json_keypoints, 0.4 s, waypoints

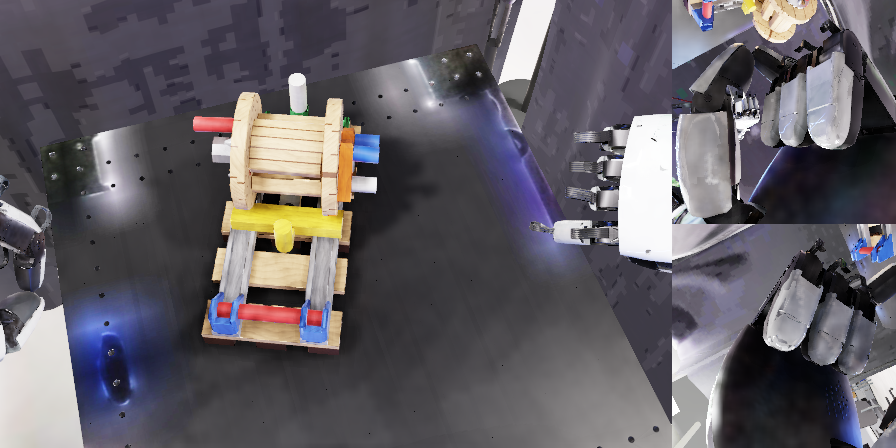R 389 -206 161, 0 26 -97, -42 -88 -23, 28, tips 32 97 71, 33 43 77, 25 75 6, 39 75 -6, 52 74 -22. L 455 211 182, 1 -64 -77, 91 -32 27, 0, tips 23 -80 64, 23 -53 66, 23 -72 9, 39 -70 -3, 56 -67 -12. Camera 171 74 698, 47 -14 -87, -29 -96 0
{"right": {"points": [388.2, -236.5, 276.8, 398.8, -184.6, 166.5, 378.6, -227.0, 155.2], "thumb": [32.3, 97.2, 71.4], "index": [33.3, 43.2, 76.7], "middle": [24.6, 74.8, 6.1], "ring": [39.4, 75.1, -6.1], "little": [52.2, 74.2, -22.3]}, "left": {"points": [454.5, 288.3, 273.8, 464.2, 208.0, 184.6, 446.1, 214.4, 179.1], "thumb": [23.3, -80.1, 63.9], "index": [22.5, -53.2, 65.8], "middle": [22.7, -72.2, 8.7], "ring": [39.3, -70.5, -3.2], "little": [55.8, -67.1, -12.1]}}

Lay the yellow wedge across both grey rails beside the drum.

{"done": true}
